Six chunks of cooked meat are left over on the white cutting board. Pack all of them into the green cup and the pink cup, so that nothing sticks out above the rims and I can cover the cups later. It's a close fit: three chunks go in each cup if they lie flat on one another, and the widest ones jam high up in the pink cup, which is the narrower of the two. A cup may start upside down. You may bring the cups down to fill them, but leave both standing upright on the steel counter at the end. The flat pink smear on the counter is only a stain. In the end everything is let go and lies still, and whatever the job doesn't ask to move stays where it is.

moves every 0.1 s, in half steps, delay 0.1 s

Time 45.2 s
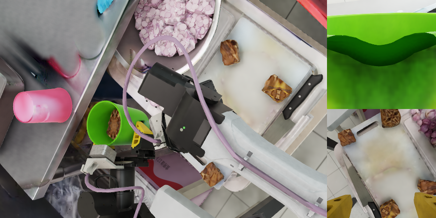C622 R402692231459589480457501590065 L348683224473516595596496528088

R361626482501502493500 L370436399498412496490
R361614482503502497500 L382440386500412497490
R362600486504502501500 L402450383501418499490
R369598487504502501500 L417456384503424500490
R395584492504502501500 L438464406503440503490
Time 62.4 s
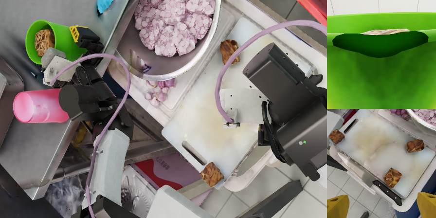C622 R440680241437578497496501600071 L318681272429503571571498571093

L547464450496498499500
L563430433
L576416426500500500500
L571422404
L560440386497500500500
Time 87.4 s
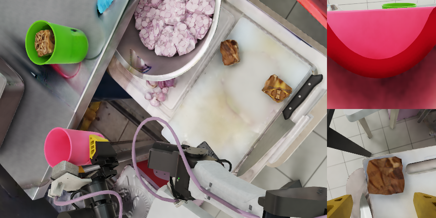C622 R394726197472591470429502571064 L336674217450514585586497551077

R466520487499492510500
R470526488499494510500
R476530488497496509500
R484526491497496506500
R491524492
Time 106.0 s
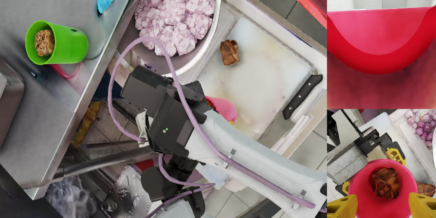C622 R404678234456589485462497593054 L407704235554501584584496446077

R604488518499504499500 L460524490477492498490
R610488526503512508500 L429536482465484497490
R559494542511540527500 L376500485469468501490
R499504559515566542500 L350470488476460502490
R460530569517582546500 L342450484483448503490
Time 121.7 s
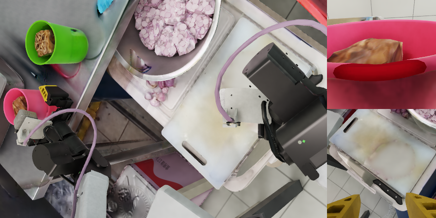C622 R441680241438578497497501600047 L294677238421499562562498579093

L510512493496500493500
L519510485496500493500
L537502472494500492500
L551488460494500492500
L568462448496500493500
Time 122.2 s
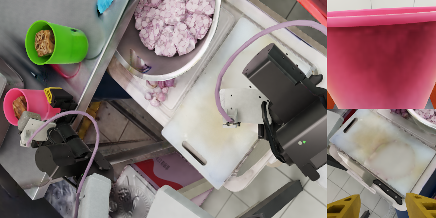C622 R441680241438578497497501600047 L298679235421504562562498579093

L577448441494500495500
L584446434496500496500
L588452432497500497500
L577472441497500497500
L564488453497500497500
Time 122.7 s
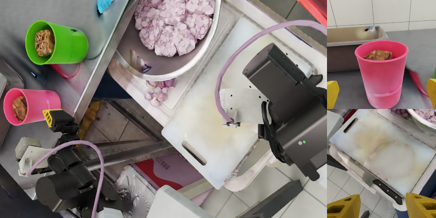C622 R440680241438578497497501600047 L314662222421498562562498579093

L536508473496500493500
L517524488493500490500
L506528497493500490500
L503526500494500492500
L504520498494500495500
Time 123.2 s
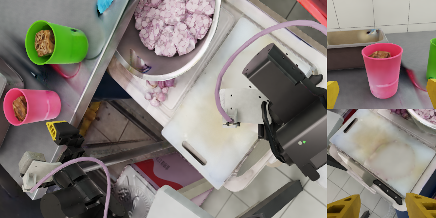C622 R440680241438578497497501600047 L318661219421499561561498579093

L503518500496500496500
L503516500
L503508500
hold
L503496500
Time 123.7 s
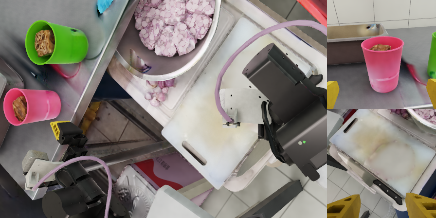C622 R440680241438578497497501600047 L318664219421502561561498579093

L503496500
L503494500
hold
hold
hold
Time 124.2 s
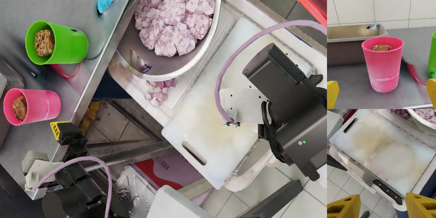C622 R440680241438578497497501600047 L318663219421502561561498579093

hold
hold
hold
hold
hold
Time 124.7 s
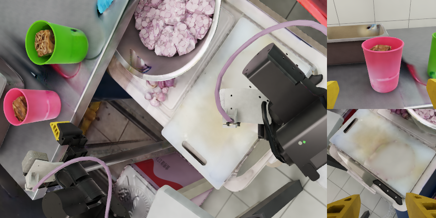C622 R440680241438578497497501600047 L318663219421502561561498579093

hold
hold
hold
hold
hold
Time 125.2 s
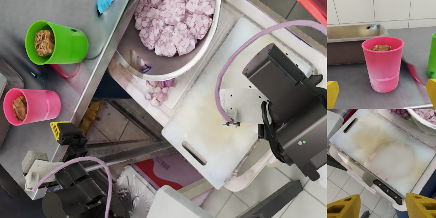C622 R440680241438578497497501600047 L318663219421502561561498579093

done
